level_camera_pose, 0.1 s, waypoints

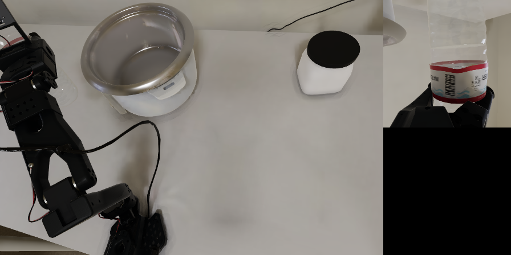R -323 230 307, -47 20 86, -88 -7 -46, 62. Camera 473, -15 87 46, 99 17 0
R419557327453520586412493454062

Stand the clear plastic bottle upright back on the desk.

R417572327455517588411490456040
